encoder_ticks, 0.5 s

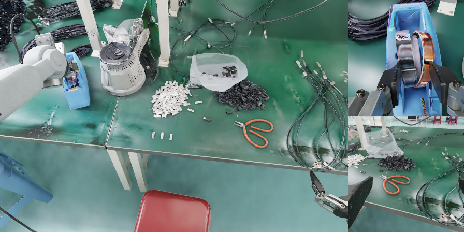R joints -99 63 73 134 42 -30 -26, 422 -323 192, 94 27 -21, 28 -96 0, 100. L joints -44 -43 98 -66 -138 23 -33, 735 471 88, 57 23 -79, 37 -93 0, 33. Camera 109 21 835, 54 7 -84, 12 -99 0
920,2765,2878,3573,2522,1710,1755,100,1545,1559,3160,1302,476,2315,1668,33

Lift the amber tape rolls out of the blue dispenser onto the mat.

920,2765,2878,3573,2522,1710,1755,100,1427,1592,3161,1232,518,2398,1629,0
